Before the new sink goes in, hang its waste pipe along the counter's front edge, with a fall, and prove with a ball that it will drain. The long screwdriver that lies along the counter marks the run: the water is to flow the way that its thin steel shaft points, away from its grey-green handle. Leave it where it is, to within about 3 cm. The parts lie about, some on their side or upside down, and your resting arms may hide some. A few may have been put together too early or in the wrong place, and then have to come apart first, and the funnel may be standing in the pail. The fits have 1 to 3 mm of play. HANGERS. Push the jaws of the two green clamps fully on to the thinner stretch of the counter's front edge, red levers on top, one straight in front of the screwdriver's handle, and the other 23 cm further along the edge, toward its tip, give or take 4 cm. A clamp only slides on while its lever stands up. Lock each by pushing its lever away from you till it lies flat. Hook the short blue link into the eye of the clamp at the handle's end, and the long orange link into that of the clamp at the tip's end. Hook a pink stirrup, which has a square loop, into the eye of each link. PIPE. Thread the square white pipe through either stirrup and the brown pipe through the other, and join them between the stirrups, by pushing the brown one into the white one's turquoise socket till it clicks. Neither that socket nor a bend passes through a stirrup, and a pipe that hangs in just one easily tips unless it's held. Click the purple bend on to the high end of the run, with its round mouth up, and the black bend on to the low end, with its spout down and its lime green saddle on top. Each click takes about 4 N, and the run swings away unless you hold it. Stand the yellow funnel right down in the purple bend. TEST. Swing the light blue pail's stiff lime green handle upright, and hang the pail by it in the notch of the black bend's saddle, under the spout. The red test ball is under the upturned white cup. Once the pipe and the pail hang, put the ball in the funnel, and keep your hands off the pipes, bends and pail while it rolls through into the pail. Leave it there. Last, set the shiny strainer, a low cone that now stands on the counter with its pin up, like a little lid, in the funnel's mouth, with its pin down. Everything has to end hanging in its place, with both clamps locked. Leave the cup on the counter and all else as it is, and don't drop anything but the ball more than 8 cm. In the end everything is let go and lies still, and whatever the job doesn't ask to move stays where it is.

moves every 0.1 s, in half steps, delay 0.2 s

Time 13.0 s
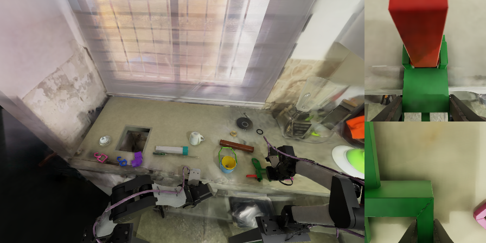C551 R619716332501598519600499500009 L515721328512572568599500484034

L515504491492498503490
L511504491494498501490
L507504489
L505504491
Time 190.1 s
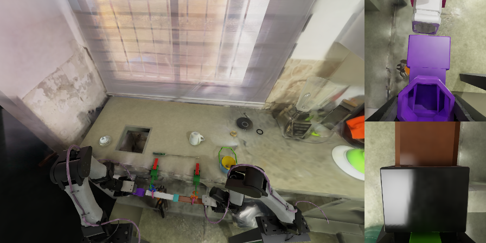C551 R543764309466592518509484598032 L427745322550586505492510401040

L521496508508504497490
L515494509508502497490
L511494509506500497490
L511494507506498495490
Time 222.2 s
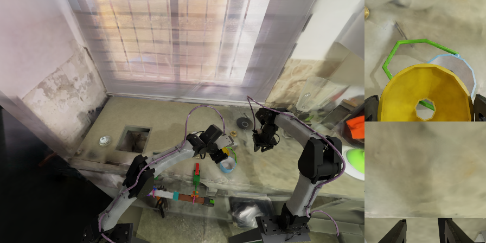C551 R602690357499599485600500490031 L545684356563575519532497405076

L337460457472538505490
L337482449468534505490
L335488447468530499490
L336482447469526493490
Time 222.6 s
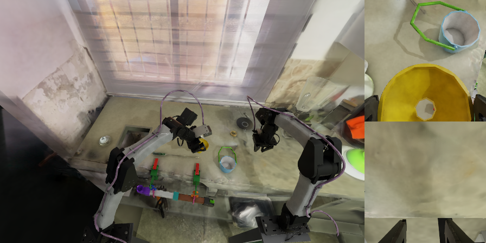C551 R602690357499599485600500490031 L522678358562579506523490403076

R475498508 L340478440472522484490
R451496514 L346476436474518478490
R412488522 L353484427477514472490
R381482519 L359488426479510468490
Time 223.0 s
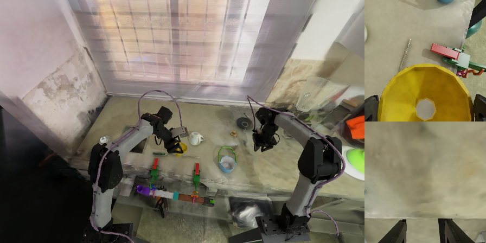C551 R601689358499599486600500490031 L494683356560579491517477404076

R378490505494504499500 L366498422482504461490
R389502492492508499500 L373502423488500457490
R432522478488510497500 L382512418496492454490
R464536479490510497500 L390516422504488451490
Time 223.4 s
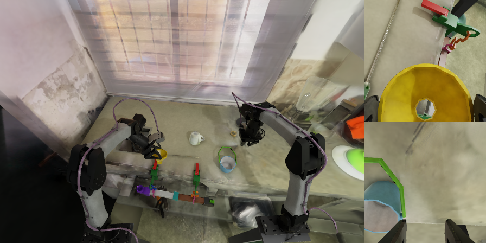C551 R580687363499599490600501495031 L465690347569571484515464408076

R488530483492510499500 L403524422514480451490
R499522490494508499500 L409532430526474449490
R499514492496506500500 L421542431538468452490
R499510494 L430548438548462457490
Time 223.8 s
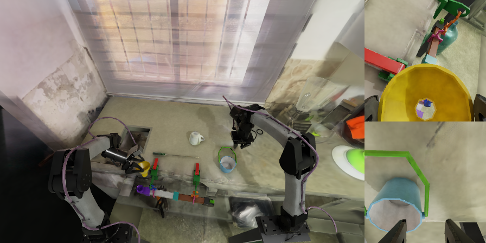C551 R576690362500599487600499492031 L447699336580559490519460410076

R499510494 L452548458551466467490
R501510492 L468550479548472476490
R501510492 L488546499534484481490
R501508494 L499540508525492486490
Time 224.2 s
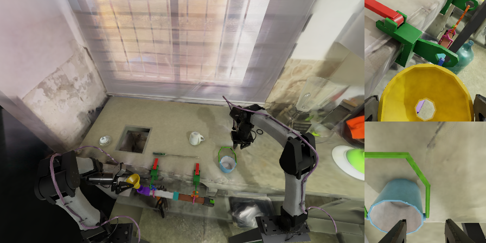C551 R575690362499599487600500491031 L435712324588546516531470410076

L503530512515494487490
L507524507509494487490
L507504505503492486490
L506488503501492486490
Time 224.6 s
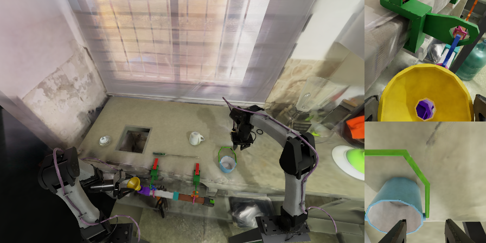C551 R575691361499599485600499490031 L433724325588542522532482407076

L508476501499492484490
L510472497494492482490
L511472493492494481490
L511472493492494481490
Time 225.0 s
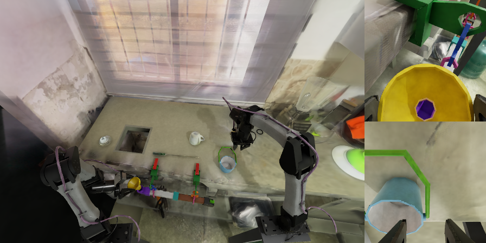C551 R575691361499599485600499490031 L433726326587543524533486407076

L511474491490494483490
L509480491491494487490
L507486491491496491490
L503492494493498495490
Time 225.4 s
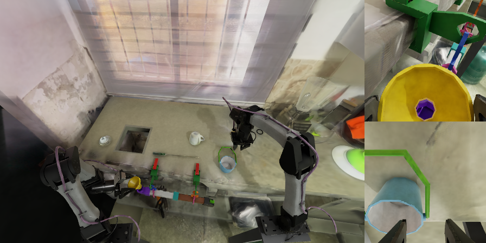C551 R575691361499599485600499490031 L434724326589539526534484407076

L500496498
hold
hold
hold
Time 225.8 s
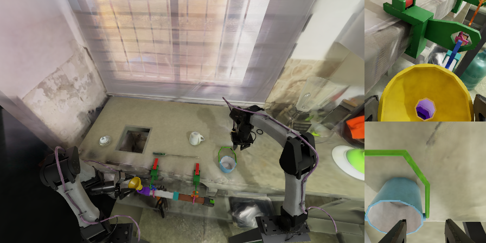C551 R575691361499599485600499490031 L434723325590536526534479408076

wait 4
L496506502505502506490
L494510503507502507490
L492516503509502511490
L490520503511502513490
L492524501509502513490
L496526496507502511490
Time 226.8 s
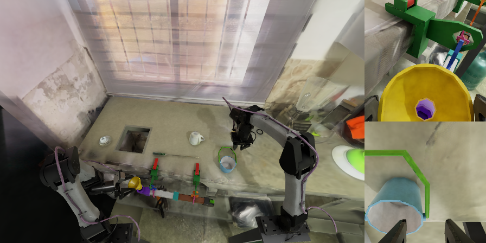C551 R575691361499599485600499490031 L434723326589536527535482408076

L498528496505502510490
L497530494503502508490
L499528492499502506490
L499524492496502504490
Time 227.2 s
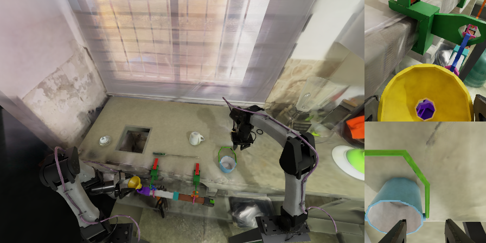C551 R575691361499599485600499490031 L433725327588538529536487407076

L499518492498504504490
L499516492498504504490
L499516492499502506490
L501514490496502504490
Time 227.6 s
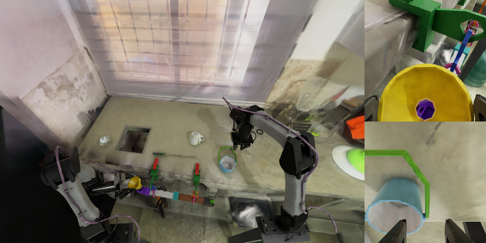C551 R575691361499599485600499490031 L433726327588538529536487407076

L501514492
L501510494
L500506496
hold
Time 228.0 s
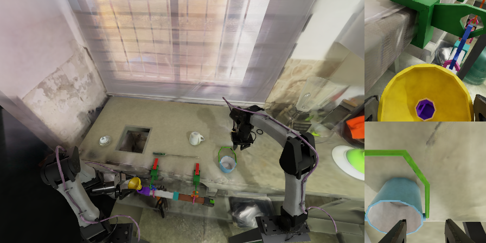C551 R575691361499599485600499490031 L433727326588539528535486407076

hold
hold
hold
L498500500502500504490
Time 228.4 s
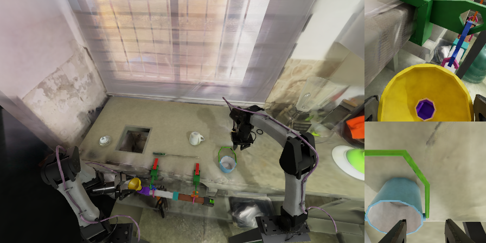C551 R575691361499599485600499490031 L433728325588540527535486407076

L498500500505500506490
L496500502505500510490
L495496507505500512490
L497494508507500515490
L501496508508500519490
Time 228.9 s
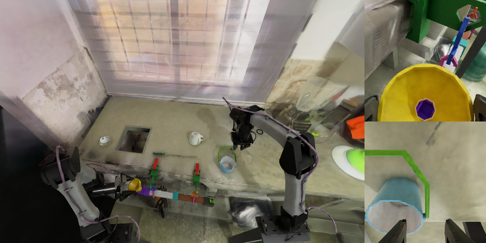C551 R575691361499599485600499490031 L433728324587541527535487407076

L507498507506500522490
L509500511506500524490
L507502513506500524490
L505502516508500523490
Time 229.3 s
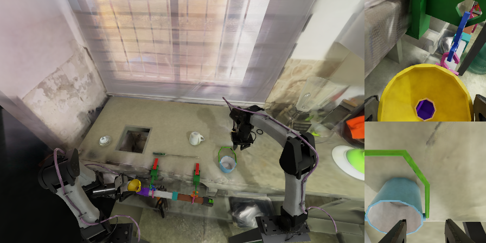C551 R575691361499599485600499490031 L434728323582549528536492407076

L505504516508498523490
L507506515508498525490
L508506517508498525490
L506504520508498523490
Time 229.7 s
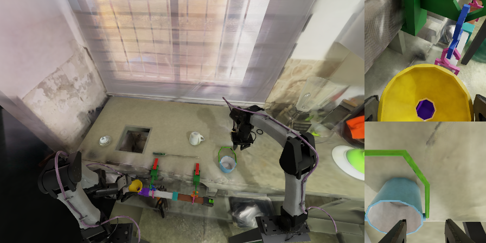C551 R575691361499599485600499490031 L435729323578556528536496407076

L500500522510498517490
L496498522509498511490
L494496521509498507490
L498494518509500505490
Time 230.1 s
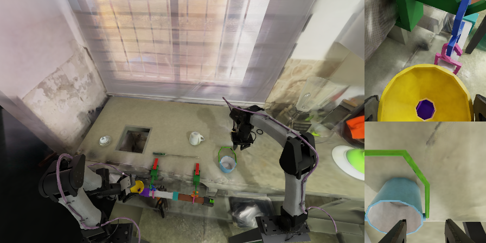C551 R575691361499599485600499490031 L437731323572563528536500407076

L499492516506500503490
L501492514506500503490
L501492512506500501490
L499494510
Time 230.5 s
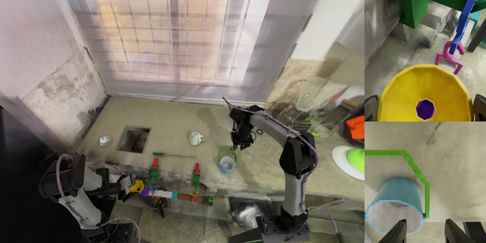C551 R575691361499599485600499490031 L436731323571564529537501407076

L498498504
hold
hold
R500520496 L502502502
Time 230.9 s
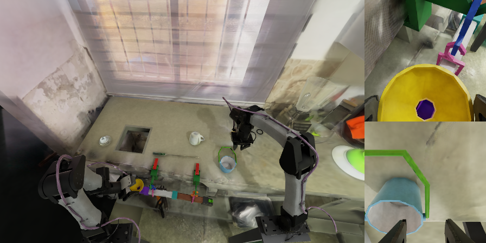C551 R575691361499599485600499490031 L436730325570564531537503407076

R499540492 L504506500
R499554490 L504510500
R496554496504500502500 L506514495
R490542505508500503500 L505514493
R489534511511500505500 L505512493
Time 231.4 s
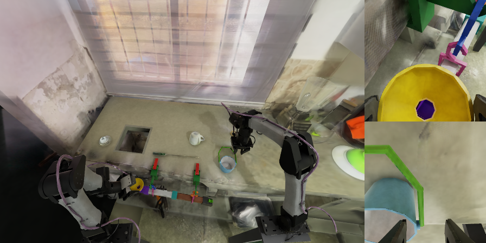C551 R577700357501598480599497490031 L436731326570564532537505407076

R487528511511502505500 L505508493496502498515
R489528511509502505500 L503508494496502498515
R489516511508502503500 L503508492496500498511
R489506511506500503500 L503508492
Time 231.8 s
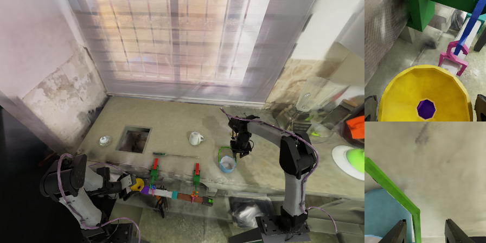C551 R577706356501598481599497490031 L436731326570564532537506407084

R489500509506500503500 L491494489
R491498507 L476482482
R490498505 L472472480
R492496505 L469466487
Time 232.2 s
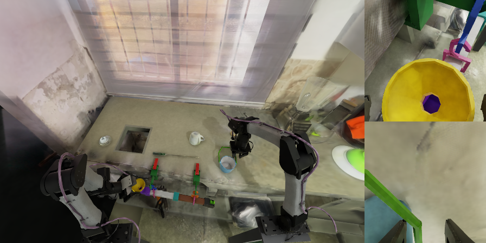C551 R577707357500599483599498490031 L436732325570564531537504407089

R492496503 L485474487
R494496501 L495484486
R494496501 L503490488
R496496500 L500490496
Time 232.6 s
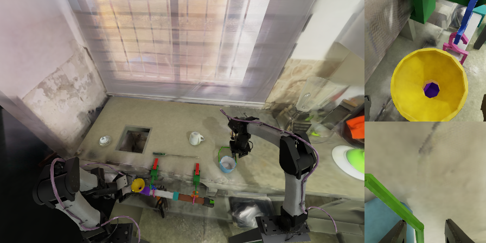C551 R576707357499599484599499490031 L432729323569565531537505407089

R498496500 L498490500
L498490502
L498490502
L500492504
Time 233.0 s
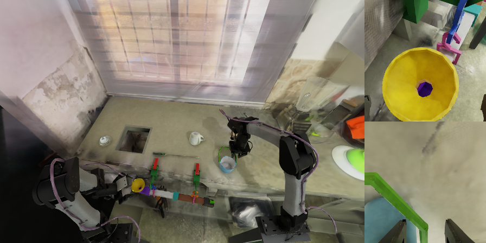C551 R576707357499599484599499490031 L432728322570565530537503407089

L500494502
L502496502
hold
hold
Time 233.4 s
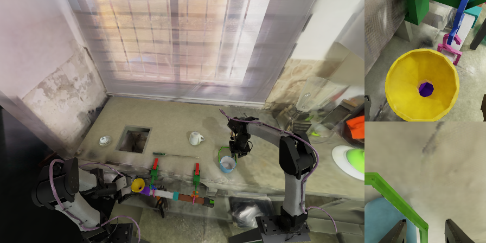C551 R576707357499599484599499490031 L432728322570564530537504407089

hold
hold
hold
R500500500498500500469
R500500500498500500469
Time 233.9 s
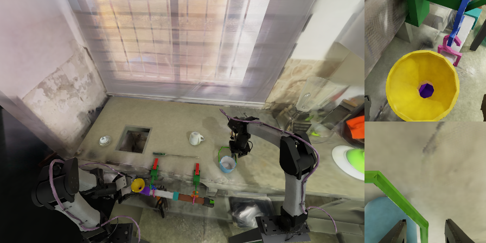C551 R576707357499599485599500490031 L432727323571564531537504407089

R500500500500500500489
hold
hold
hold
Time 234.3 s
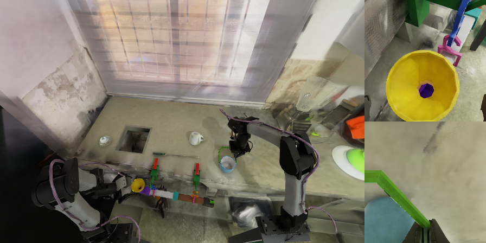C551 R576707357499599485599500490005 L432727323571564531537504407089

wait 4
R500496500514500499496
R500490500530500495496
R500482502548500494496
R497476510562502492496
R496474522574504493496
R497470532578506495496
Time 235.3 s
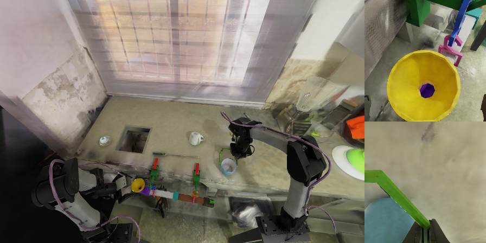C551 R576705353501600499600499492005 L432727323571564531537504407089

R497470534580506495496
R495470537582508495496
R495468533584508494496
R495468531584508494496
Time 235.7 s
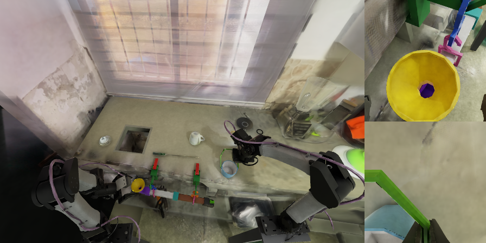C551 R576701350503594533600499493005 L432727323571564531537504407089

R496472526582510495496
R498474522580510495496
R499476516580512497496
R501476510580512497496
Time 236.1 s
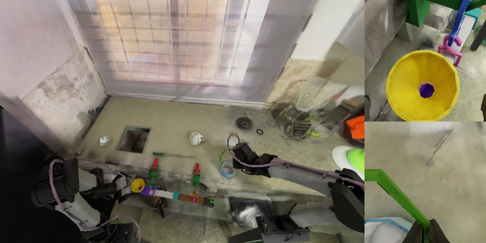C551 R575697348505575565600499494005 L432727323571564531537504407089

R502478504578512497496
R504482498576510497496
R503486494572510497496
R505490489570508496496
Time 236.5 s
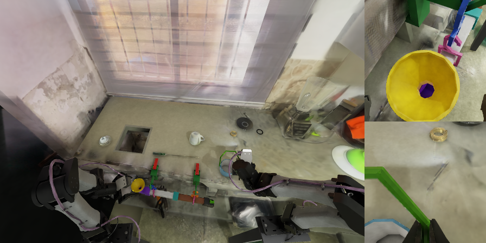C551 R574694346507544589600500492005 L432727323571564531537504407089

R505490489556506497496
R507494487544504496496
R505494491528502495496
R506496495513500493496
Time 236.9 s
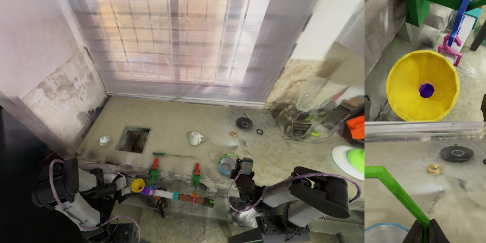C551 R574693344512516598599503488005 L432727323571564531537504407089

R506498497505498493496
R506500497
R504500500
R504500500
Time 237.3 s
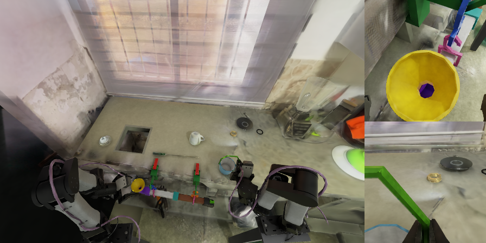C551 R574693343511509599599502489005 L432727323571564531537504407089

R504502500
R504502500
R504502500
hold
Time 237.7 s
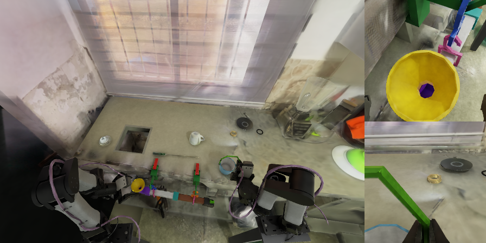C551 R574693343511507599599501489005 L432727323571564531537504407089

hold
hold
R502502500498502498520
R502502500498502498520
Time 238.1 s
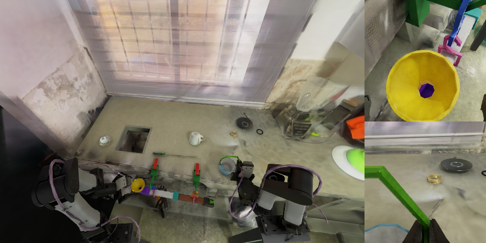C551 R574693343511507599599502489005 L432727323571564531537504407089

R502500500498502498515
R500496502
R500492502
R498490502503500506500
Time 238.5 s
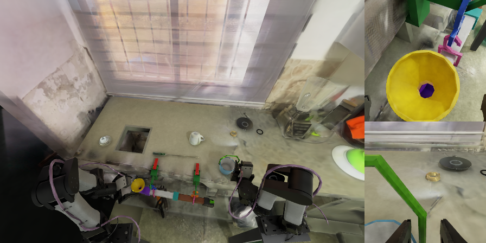C551 R574694343511509599599498489024 L432727323571564531537504407089

R498492500503500506500
R498496500
R496494478
R494492454
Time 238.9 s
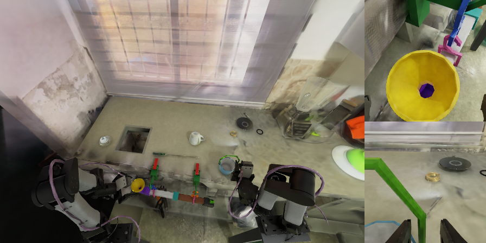C551 R574694343511509599599499489024 L432727323571564531537504407089

R484474431503494514500
R483464423502492520500
R478448436490472521500
R475442450479452512500
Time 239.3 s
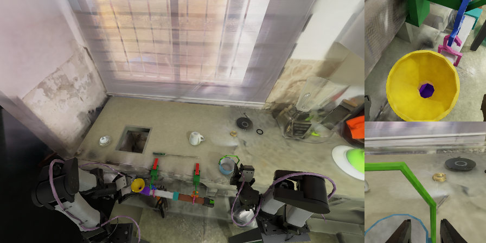C551 R570688334505506600599510495024 L432727323571564531537504407089

R481468470470438481500
R476506480465426447500
R477548492464424413506
R475552492467422399506
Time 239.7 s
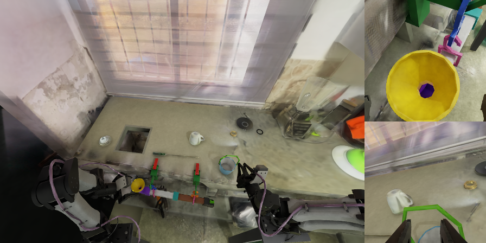C551 R569671329484507599595529513024 L432727323571564531537504407089

R481548488469420396505
R488542483469418400500
R498534480467414407500
R506524475466412415500
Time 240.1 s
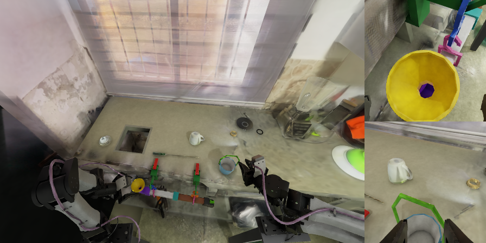C551 R570672333466530589593496537030 L432727323571564531537504407089

R508510475461406425505
R508506475456400436505
R511496485450394456500
R511484489445390475500
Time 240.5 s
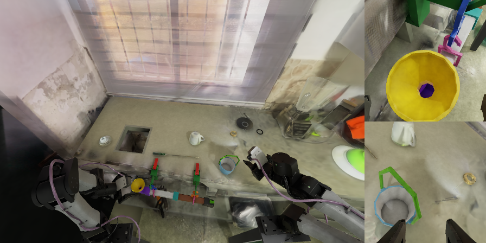C551 R576669337460561568567469567035 L432727323571564531537504407089

R501480494450398501500
R487480491454406520500
R470496475463426530500
R455506472470444529500
